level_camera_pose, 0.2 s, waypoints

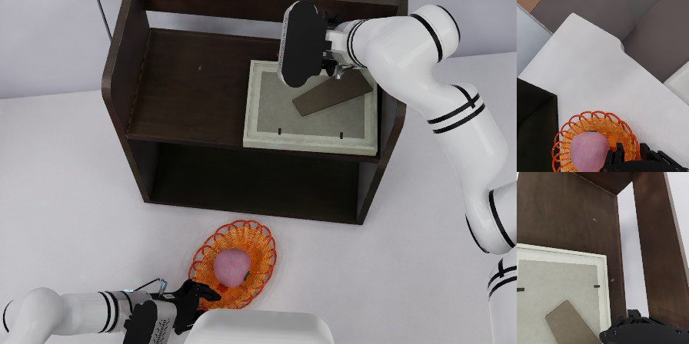R 88 781 590, -22 78 59, 11 -58 81, 0. L -79 1061 263, 67 71 22, -36 57 -73, 29. Camera 1094, 0 90 43, 100 0 0
R522695397478578559511442581000 L480765316567571522464557427029

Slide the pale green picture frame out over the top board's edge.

R522696399480577560511441580000 L481765315567571522464557427030
